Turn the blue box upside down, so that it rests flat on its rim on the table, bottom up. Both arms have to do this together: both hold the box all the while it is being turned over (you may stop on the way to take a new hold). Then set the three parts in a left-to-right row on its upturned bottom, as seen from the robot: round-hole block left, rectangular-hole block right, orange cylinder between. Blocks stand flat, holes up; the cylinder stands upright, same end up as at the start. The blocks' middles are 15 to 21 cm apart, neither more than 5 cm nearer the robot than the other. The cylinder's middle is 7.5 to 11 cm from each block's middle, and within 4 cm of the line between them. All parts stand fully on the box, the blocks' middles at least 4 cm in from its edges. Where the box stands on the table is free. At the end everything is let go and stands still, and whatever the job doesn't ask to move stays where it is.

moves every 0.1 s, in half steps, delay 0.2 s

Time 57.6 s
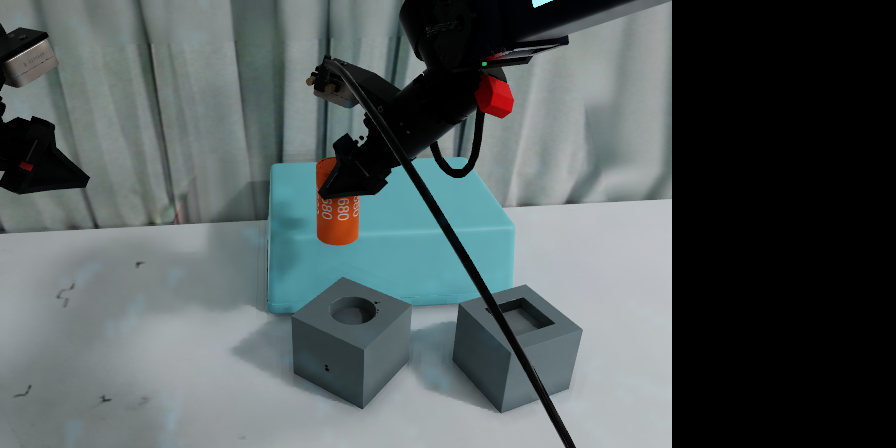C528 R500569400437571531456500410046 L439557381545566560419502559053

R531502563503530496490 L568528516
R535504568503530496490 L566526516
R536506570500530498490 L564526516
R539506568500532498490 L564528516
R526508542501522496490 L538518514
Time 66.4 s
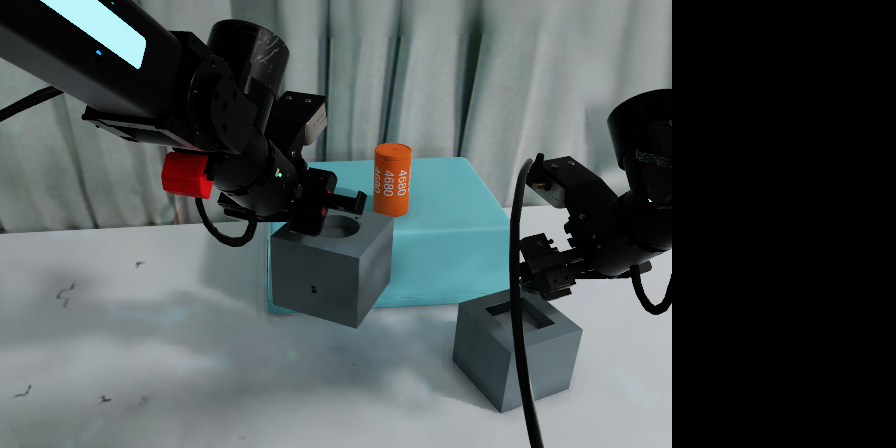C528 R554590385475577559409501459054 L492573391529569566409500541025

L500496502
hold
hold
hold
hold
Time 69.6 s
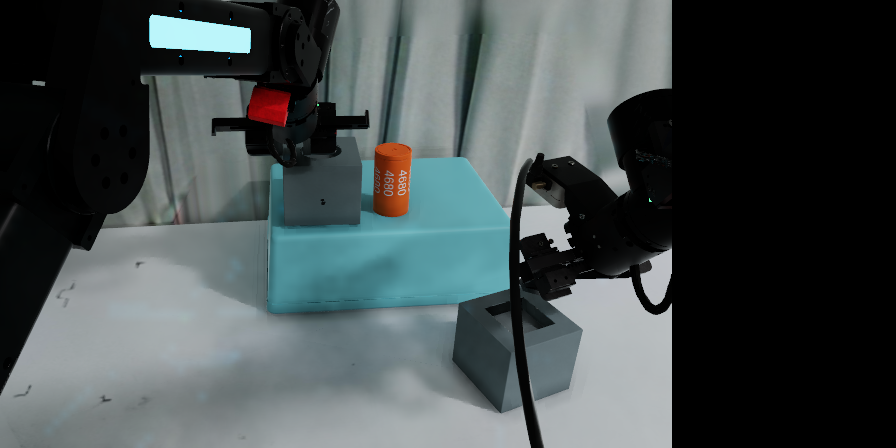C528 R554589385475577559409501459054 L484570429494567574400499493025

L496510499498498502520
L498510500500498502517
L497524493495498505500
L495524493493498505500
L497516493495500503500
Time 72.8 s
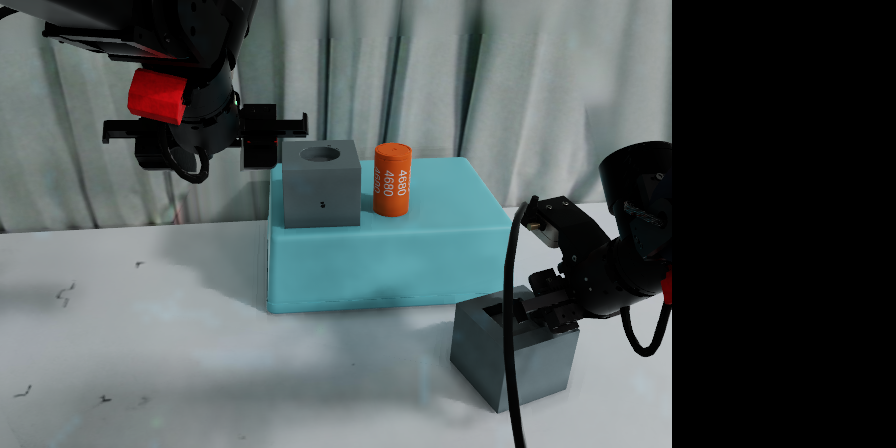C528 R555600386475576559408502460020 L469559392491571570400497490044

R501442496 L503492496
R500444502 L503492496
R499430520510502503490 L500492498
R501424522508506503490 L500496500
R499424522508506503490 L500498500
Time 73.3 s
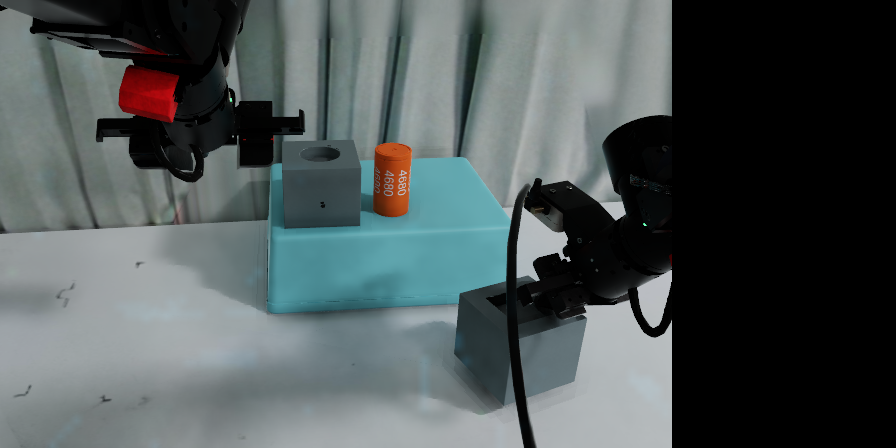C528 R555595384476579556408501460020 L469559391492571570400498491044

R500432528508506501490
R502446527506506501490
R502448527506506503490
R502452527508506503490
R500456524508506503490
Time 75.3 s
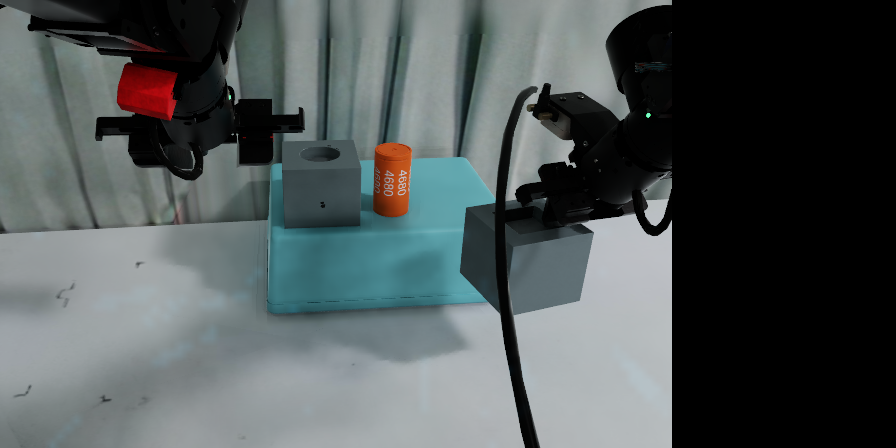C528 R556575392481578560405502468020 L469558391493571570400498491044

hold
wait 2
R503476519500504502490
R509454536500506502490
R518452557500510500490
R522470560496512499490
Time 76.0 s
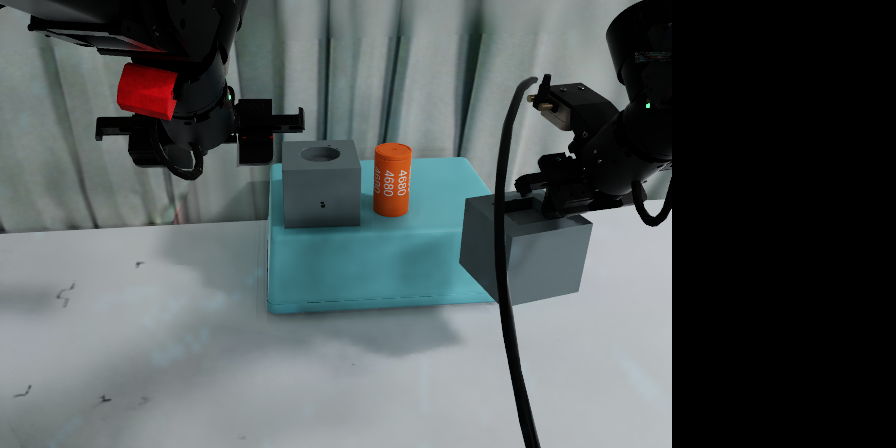C528 R556573393481577561405502469020 L469558391493571570400498491044

R520490543494510499490
R513498548494512499490
R507500562496512499490
R505504559496512497490
R490506555496512497490
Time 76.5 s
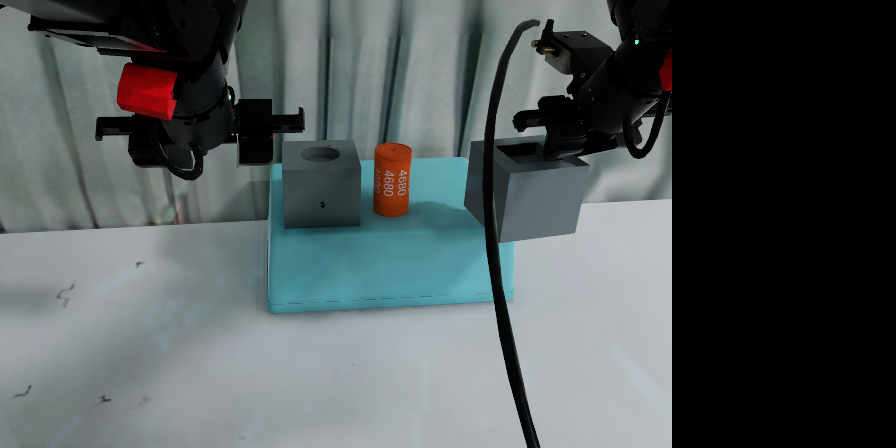C528 R559564409485576563403501476020 L469558391493571570400498491044

R475508557496512499490
R466510564496514499490
R467514560496514499490
R472518551496514499490
R478518539494512497490
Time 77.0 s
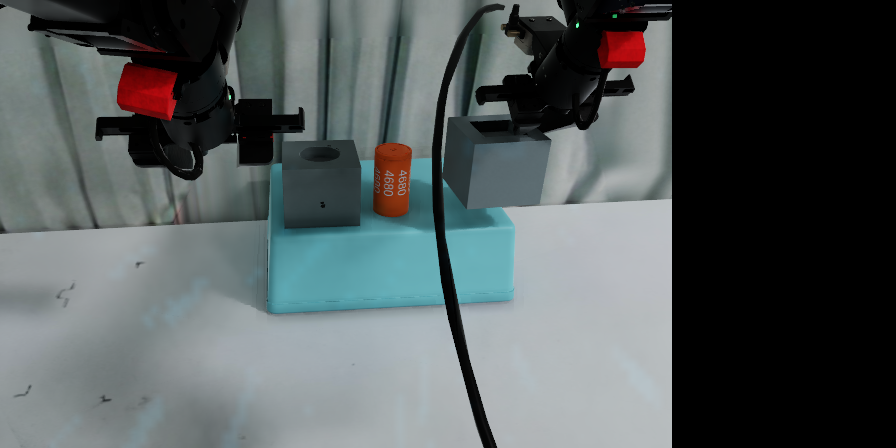C528 R554563425490576565401501484020 L469558391493571570400498491044

R488516525494508497490
R496524514496508497490
R501532508496506497490
R501534510498506498490
R501530508
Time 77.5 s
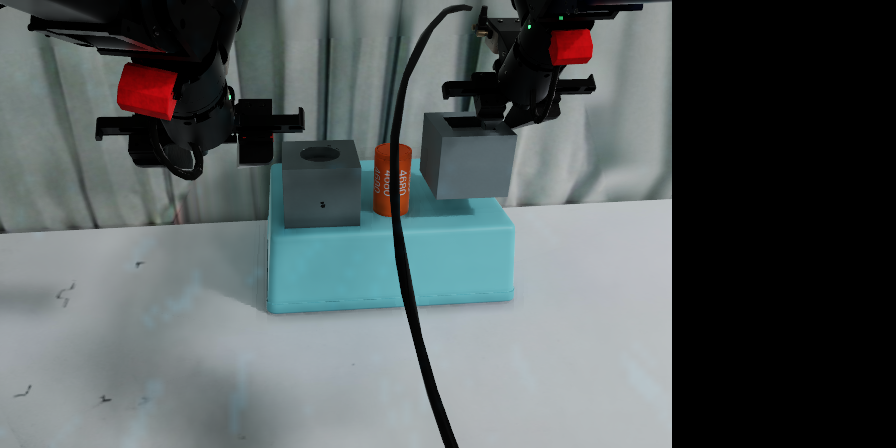C528 R548566432493577564401500489020 L469558391493571570400498491044

R503522507
R506524503
R506524503
R506522503
R505516505
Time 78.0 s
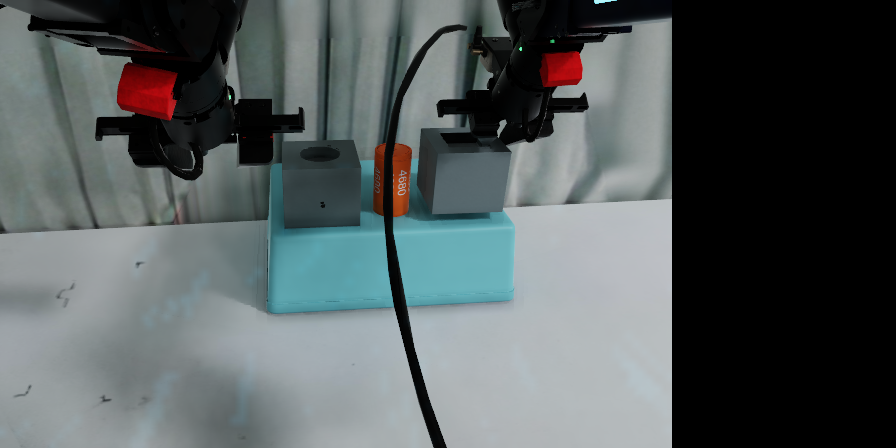C528 R548571433494577563401500490020 L469558391493571570400498491044

R506512503
R506510503
R506508503498502498520
R506506503498502498520
R506508501499502496517
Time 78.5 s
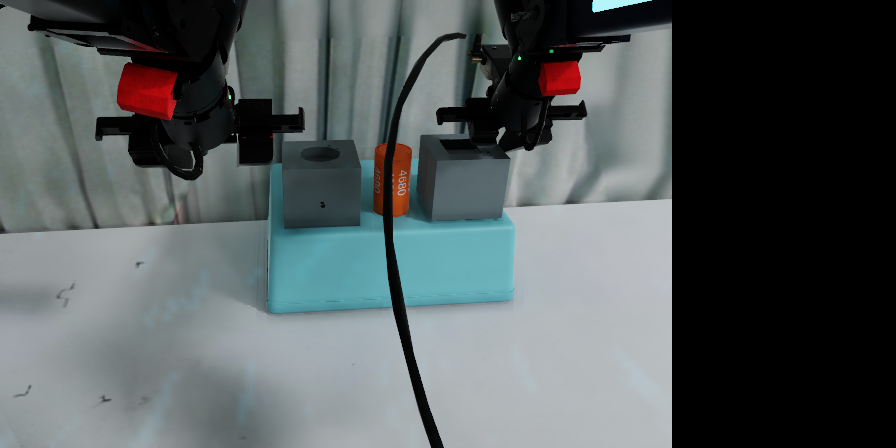C528 R548573433494577564401500490021 L469558391493571570400498491044

R507522493495502495500
R507522493495502495500
R505512497
R502508498
R500506498
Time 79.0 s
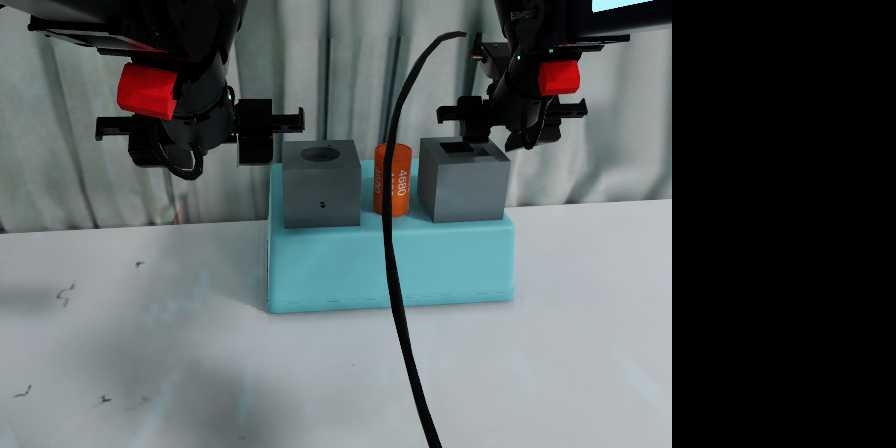C528 R548572433495576564400501491039 L469558391493571570400498491044

hold
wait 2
R501472492
R502444486
R503418476
R505406466
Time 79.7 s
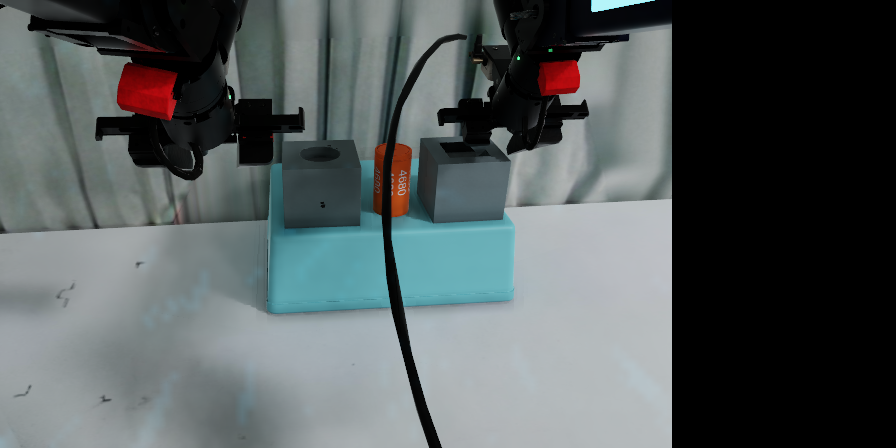C528 R549572432496578563400502491039 L469558391493571570400498491044

R506412456
R507418453
R508424449
R508428447
R505454464
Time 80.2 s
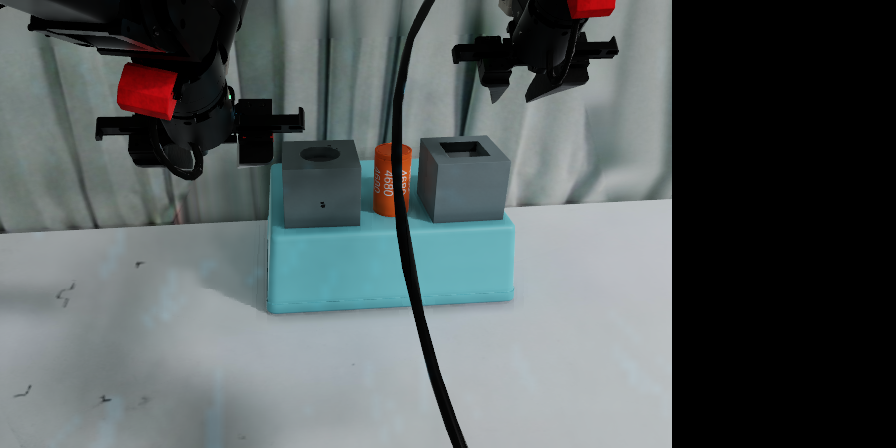C528 R550552424496577564400502491039 L469558391493571570400498491044

R502480484
R501500496
hold
hold
hold
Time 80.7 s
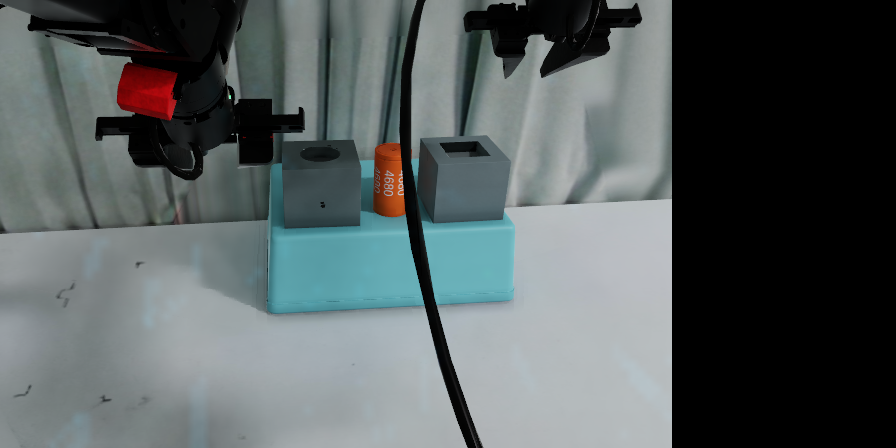C528 R551545419496577564400502491039 L469558391493571570400498491044

hold
hold
hold
hold
hold
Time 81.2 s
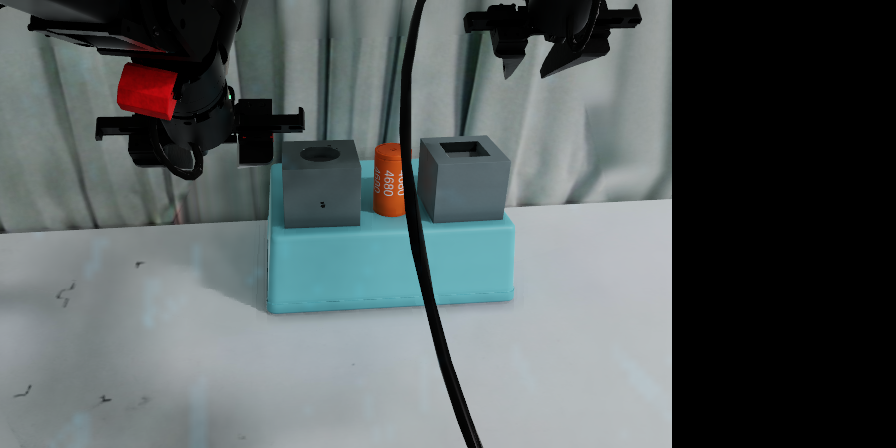C528 R551545419496577563400502491039 L469558391493571570400498491044

hold
hold
hold
hold
hold
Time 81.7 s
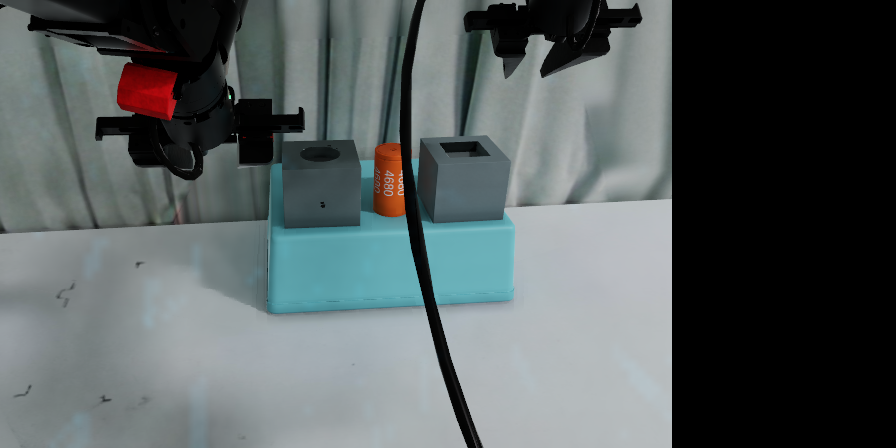C528 R551545419496577564400502491039 L469558391493571570400498491044

done
